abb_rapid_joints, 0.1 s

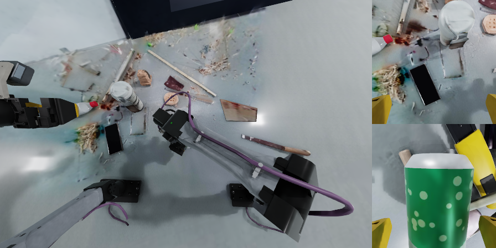R joints 54 121 95 -67 0 -9, 228 6 62, -2 -4 -100, 89 -45 0, 86. L joints 12 77 98 -84 6 12, 272 350 317, 48 -1 -88, -2 -100 0, 93. Camera 160 -15 571, 28 3 -96, 3 -100 -2
T_ROB_R: MoveAbsJ [54.0,120.6,95.5,-67.4,0.1,-8.9], vmax, fine, tool0;
T_ROB_R: g_MoveTo 85.7;
T_ROB_L: MoveAbsJ [12.0,76.6,98.5,-83.8,6.2,11.8], vmax, fine, tool0;
T_ROB_L: g_MoveTo 93.0;

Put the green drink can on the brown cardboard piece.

T_ROB_R: MoveAbsJ [54.1,121.3,94.3,-64.1,0.2,-7.8], vmax, fine, tool0;
T_ROB_R: g_MoveTo 84.9;
